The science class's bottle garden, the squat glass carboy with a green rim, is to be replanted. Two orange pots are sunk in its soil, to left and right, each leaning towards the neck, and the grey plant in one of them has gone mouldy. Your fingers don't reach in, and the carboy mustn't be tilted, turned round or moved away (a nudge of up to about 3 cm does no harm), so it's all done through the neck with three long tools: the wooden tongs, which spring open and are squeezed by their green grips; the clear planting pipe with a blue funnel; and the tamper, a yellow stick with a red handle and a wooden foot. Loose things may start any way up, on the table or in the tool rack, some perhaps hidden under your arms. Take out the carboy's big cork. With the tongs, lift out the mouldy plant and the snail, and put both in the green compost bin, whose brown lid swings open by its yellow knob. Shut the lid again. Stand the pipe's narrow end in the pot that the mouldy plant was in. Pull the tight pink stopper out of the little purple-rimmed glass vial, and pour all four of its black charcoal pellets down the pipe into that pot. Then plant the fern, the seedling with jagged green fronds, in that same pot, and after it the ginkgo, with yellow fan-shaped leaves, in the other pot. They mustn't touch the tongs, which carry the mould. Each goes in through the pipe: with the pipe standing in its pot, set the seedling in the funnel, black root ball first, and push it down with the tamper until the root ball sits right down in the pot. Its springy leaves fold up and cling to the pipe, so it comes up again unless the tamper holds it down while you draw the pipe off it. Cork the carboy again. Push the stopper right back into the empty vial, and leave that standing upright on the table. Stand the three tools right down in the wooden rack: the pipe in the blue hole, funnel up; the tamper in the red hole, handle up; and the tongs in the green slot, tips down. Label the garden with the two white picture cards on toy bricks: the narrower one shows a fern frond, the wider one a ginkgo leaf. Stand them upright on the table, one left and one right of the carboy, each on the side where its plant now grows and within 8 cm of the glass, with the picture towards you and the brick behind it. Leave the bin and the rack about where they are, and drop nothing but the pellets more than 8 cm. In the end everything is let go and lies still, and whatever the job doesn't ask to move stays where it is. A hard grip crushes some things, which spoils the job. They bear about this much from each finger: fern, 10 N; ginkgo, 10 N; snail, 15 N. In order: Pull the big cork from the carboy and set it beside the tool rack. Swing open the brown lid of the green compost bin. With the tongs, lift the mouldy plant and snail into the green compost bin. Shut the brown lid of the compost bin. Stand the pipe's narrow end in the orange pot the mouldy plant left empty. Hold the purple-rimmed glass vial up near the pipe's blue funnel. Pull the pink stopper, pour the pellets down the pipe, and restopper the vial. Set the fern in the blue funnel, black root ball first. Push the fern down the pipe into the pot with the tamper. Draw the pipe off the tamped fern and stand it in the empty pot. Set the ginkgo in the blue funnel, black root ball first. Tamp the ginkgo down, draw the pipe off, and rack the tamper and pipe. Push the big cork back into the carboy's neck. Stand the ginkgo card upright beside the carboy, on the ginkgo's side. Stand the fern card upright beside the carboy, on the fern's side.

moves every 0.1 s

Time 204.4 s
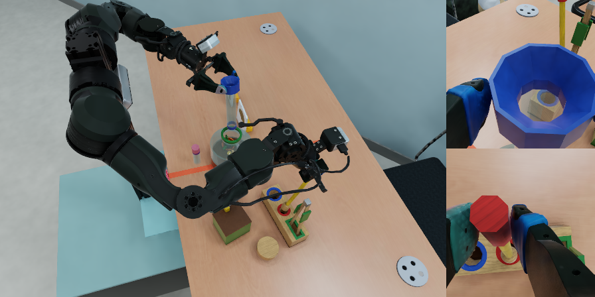C555 R561666350555581519533500405016e488630311 L508649404580521444445490417052e423635463

hold
R494497498
R488495496
R494504497
R501516500
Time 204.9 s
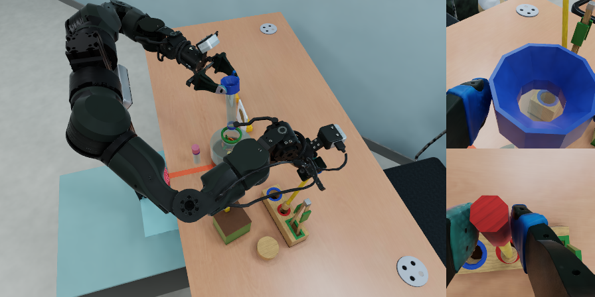C555 R560664350557579520533500406016e487630309 L508649404580521444445490417052e423635463

R504520502
R504519501
R504518499
R503517500
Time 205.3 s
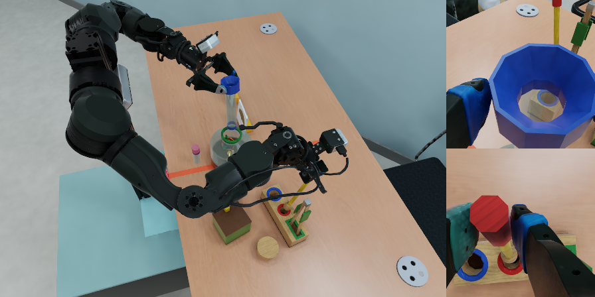C555 R562669351557579521533501406016e487632311 L508649404580521444445490417052e423635463

R490513496501501497490
R480509492502501492490
R475509490502500492490
R482510494
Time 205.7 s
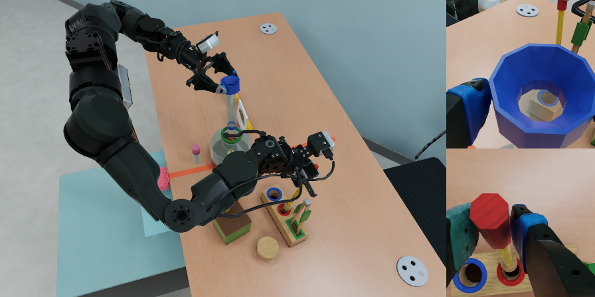C555 R558668350568570524533500406016e481634305 L508649404580521444445490417052e423635463

R484511493500500499490
R484512492501500499490
R483512492500500499490
R485513493500501500490
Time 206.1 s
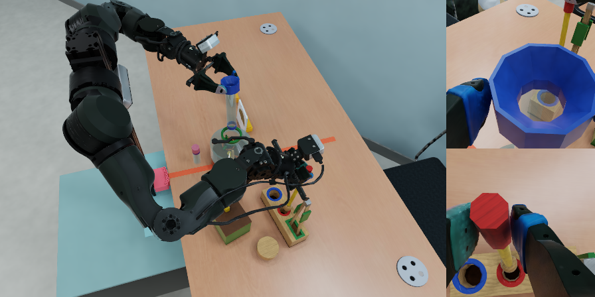C555 R555668349572565526534500406016e477634302 L508649404580521444445490417052e423635463

R485513494500501500490
R486513493500501500490
R486513494499500501490
R487514494499500502490
